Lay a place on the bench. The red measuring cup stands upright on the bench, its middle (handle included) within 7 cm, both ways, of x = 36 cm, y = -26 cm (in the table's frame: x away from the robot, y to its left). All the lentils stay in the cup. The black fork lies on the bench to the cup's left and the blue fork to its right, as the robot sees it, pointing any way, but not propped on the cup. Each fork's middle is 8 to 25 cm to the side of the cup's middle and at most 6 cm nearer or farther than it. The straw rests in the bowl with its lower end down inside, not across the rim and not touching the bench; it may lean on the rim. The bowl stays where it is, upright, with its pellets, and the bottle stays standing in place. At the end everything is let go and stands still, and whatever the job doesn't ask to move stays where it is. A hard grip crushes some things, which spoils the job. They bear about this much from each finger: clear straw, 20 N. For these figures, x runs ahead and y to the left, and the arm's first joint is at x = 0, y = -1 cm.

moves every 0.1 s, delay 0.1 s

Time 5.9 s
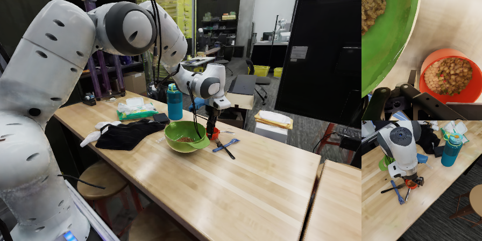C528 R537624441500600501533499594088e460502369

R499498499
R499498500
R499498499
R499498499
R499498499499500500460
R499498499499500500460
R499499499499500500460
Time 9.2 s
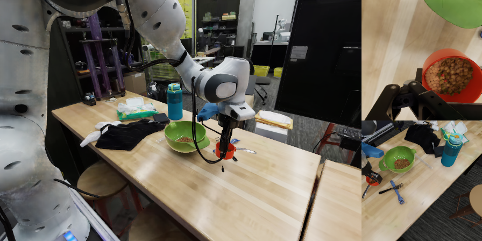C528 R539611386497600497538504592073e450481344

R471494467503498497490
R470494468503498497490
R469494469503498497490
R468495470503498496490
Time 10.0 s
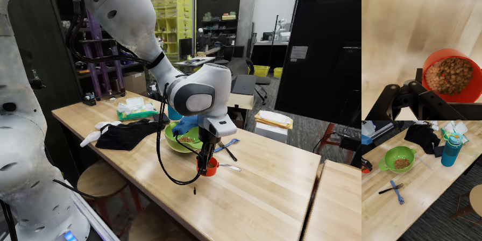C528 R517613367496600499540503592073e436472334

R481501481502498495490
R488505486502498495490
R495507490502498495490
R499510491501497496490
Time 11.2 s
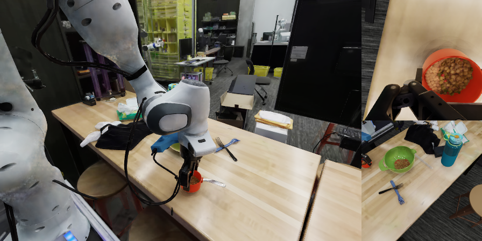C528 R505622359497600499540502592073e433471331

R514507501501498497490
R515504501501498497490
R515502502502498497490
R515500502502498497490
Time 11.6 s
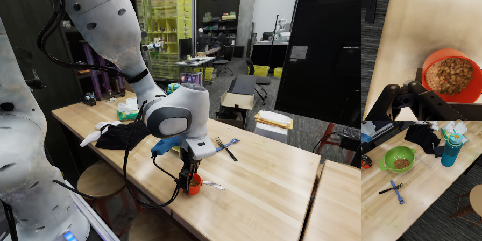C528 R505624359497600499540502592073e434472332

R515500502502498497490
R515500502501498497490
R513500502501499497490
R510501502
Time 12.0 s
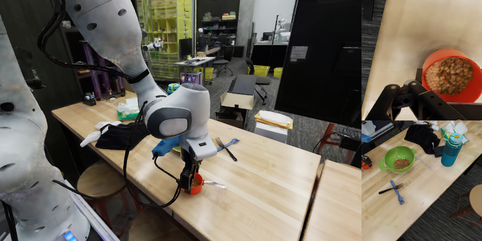C528 R508623359499600500539500592073e435472332

R506501502
R503501502
hold
hold
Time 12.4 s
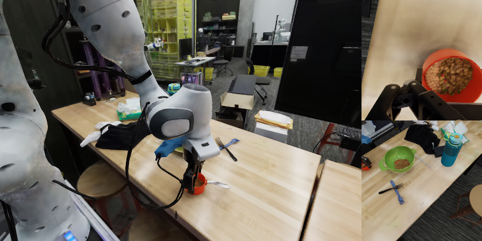C528 R509624359500600500539500592073e436472333

R498499501
R498499501
hold
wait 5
R499499500500500500515
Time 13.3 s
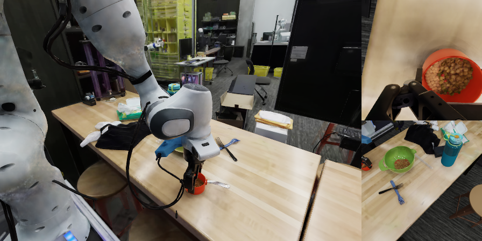C528 R509624360500600500538500592073e436472333

R499499500500500500515
R499488500500500500515
R499477499500500500510
R503461506500504500500
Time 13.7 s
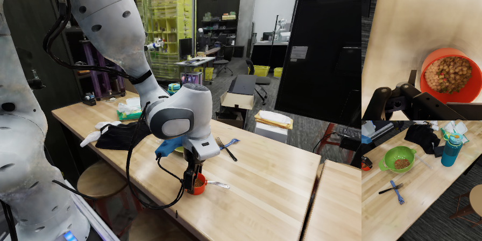C528 R510623360501600500538499592087e435472333

R506449511500509501500
R512450521499513501500
R516457528499515501500
R516470527498513501500
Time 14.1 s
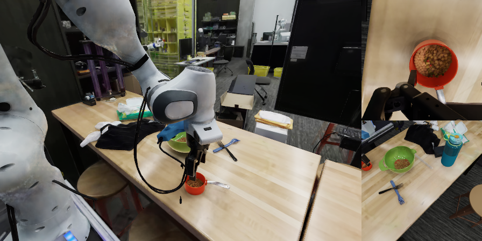C528 R513611364501600502546497589088e429470330

R518480530497513502500
R520486532497514502500
R524490536497515503500
R526494539497515503500
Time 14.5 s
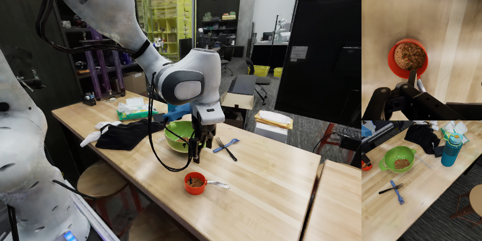C528 R519601375503600503560496580088e428470331

R528498540497515503500
R529500541497515503500
R529501541497516503500
R530502541497516503500
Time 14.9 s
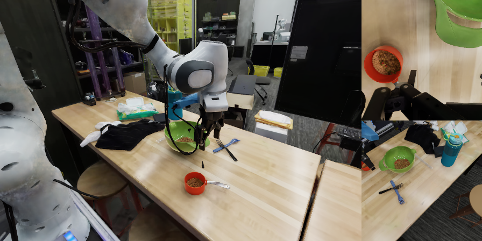C528 R526598386503600503571496570088e434472335

R530502541497516503500
R530503541497516503500
R530505542497516503500
R530507542497516503500
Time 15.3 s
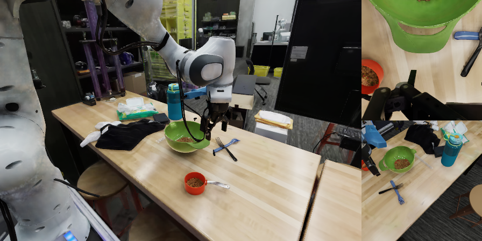C528 R533597396503600503580496560088e440475340

R522509531497511503500
R520512529497510503500
R517514527497510503500
R516514526497510503500
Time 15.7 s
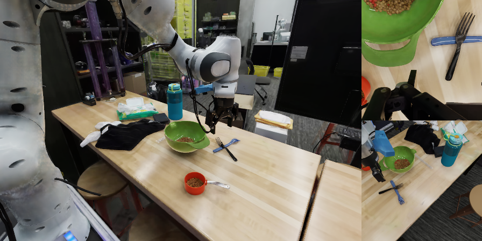C528 R540597406502600503587497549088e447480346

R512513521497508502500
R510514518497507502500
R508514515497506502500
R507514514497506502500
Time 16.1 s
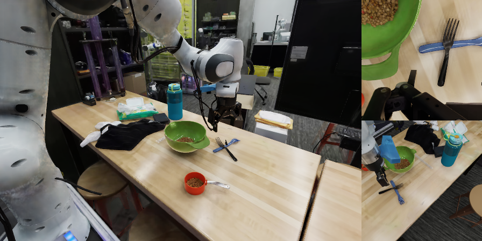C528 R544599411502600502590497543088e451483350

R506513512497505502500
R505513511497505502500
R504512511497504502500
R504512511497504502500
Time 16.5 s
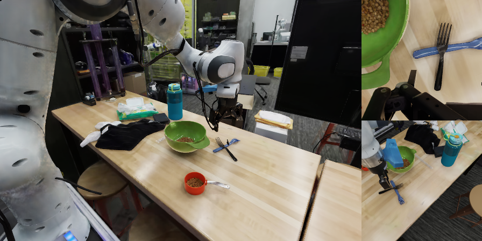C528 R545601413502600502591497540088e453485352

R504512510497504502500
R503511508497504502500
R501510505497503502500
R500509503497502502500
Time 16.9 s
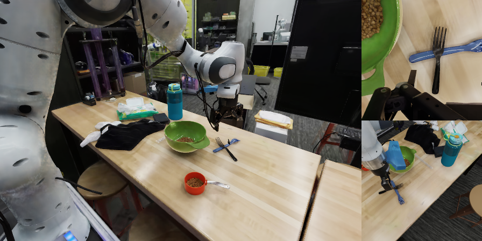C528 R546602416502600502593497538088e454487353

R499508502497501502500
R499507502497501502500
R499507502498501502500
R500507502
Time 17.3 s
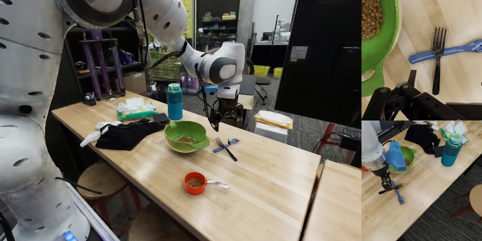C528 R546602416501600501593499537088e455487354

R501505501
R501503500
hold
hold
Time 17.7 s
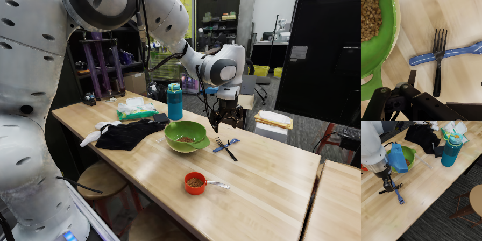C528 R546604416500600500593500537088e456488355

hold
hold
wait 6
R501505493500500500460
R503510486500500500460
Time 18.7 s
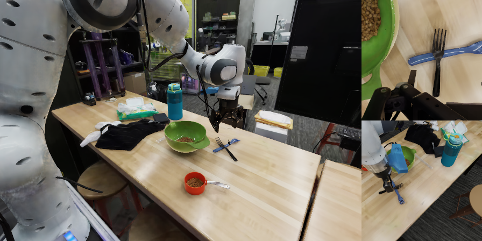C528 R547604416500600500593500537085e456489355

R506519478500500500460
R508527473500499500461
R510533475501498499470
R510535480501498499479
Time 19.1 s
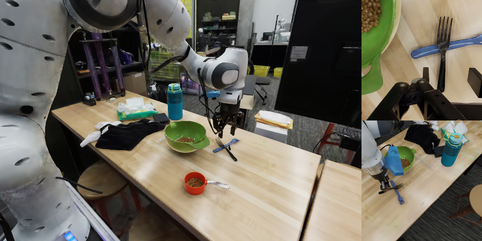C528 R548609409499600498594502535048e457489355

R508531487502497499489
R507528494502497498500
R506524499502498498500
R505520501502498498500
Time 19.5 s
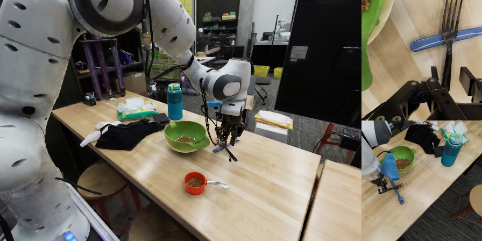C528 R549617406499600498593502536036e460491355

R504518502502498498500
R504516502502498498500
R504515502502498498500
R504515502502498499500
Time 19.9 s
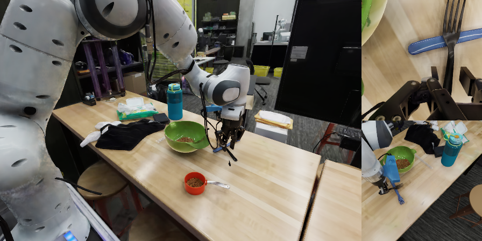C528 R549621406499600499593502535036e461493356

R503515502502498499500
R504512502501497498500
R505509502501497498500
R505507502502497498500
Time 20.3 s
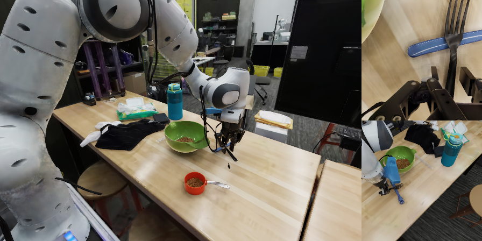C528 R548623406498600499594502535036e462494356

R505505502502498498500
R504505502502498498500
R504505502501498498500
R503505501
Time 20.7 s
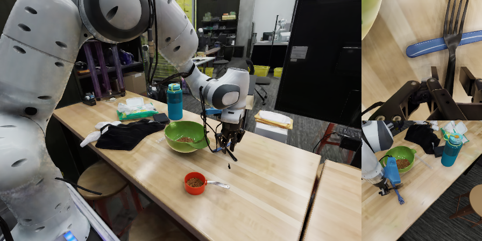C528 R549623406500600499593501536036e462494357

R501504500
R501502500
hold
hold
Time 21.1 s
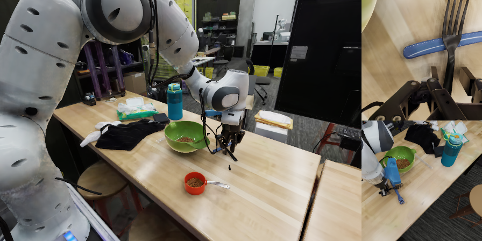C528 R550625406500600500593500537036e462495357

hold
hold
hold
R500499500500500500464
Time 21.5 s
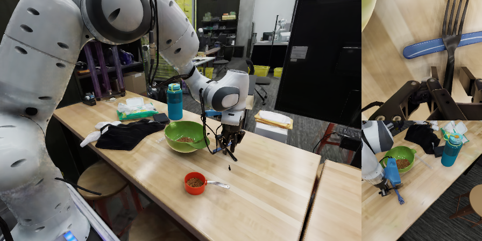C528 R550625406500600500593500537036e463495357

R500499500500500500464
R500499499500500500466
R500499499500500500476
R500499499500500500485
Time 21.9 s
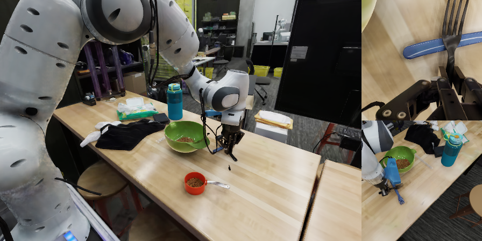C528 R550625406500600500593500537011e463495357

R500499500500500500489
R500499500500500500489
R500489498500496500489
R500478496500493500490
R501472483500486500490
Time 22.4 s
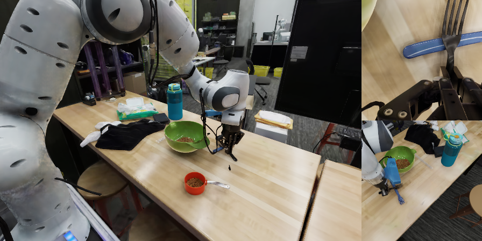C528 R550623406501600500592499540011e462494355

R501470471499479501490
R498476458499475502490
R495483451499473502490
R491492448499473502490
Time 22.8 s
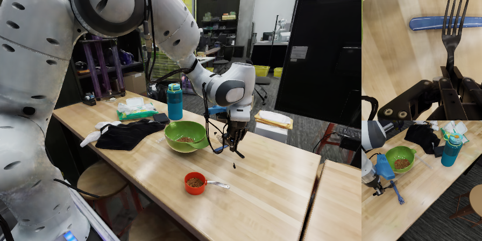C528 R554616397502600501580498560011e461490350

R487497449498472502490
R480499453499472501490
R474500458499472500490
R465497465500471500490
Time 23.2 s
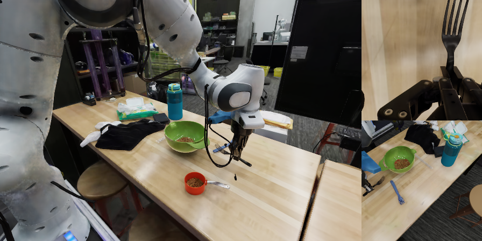C528 R551617382500600500560500580011e459486344

R457493471500471500490
R451488478500471499490
R449484482500472499490
R447481486500472499490
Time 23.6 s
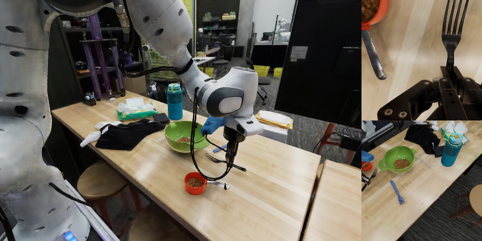C528 R540616376499600500534500594011e452480339

R447479487500472499490
R448479489500472499490
R449479490500472498490
R450479491500472498490
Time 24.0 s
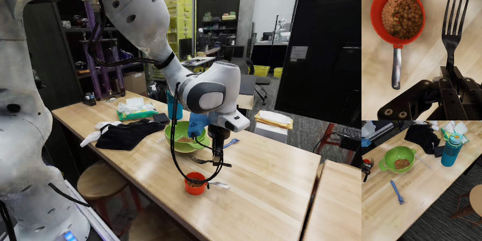C528 R526611374498600500505500600011e441474335

R450479492500472498490
R450480494501473498490
R450481496501473499490
R448484499501473499490
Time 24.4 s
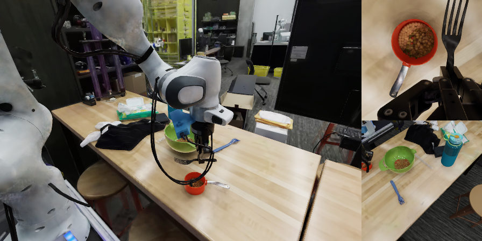C528 R512607372499600499475501597011e428470332

R447486502502473499490
R449495507502473500490
R451502510502473500490
R465516514502473500490
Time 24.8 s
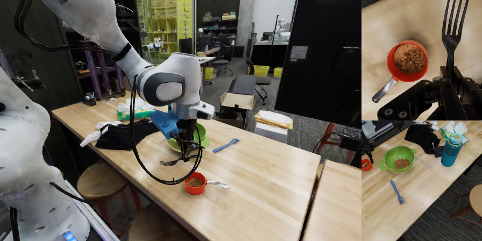C528 R500606373499600498451501587011e419469329

R478526516502474500490
R489523513502481500490
R499524513502484500490
R505524513502486500490
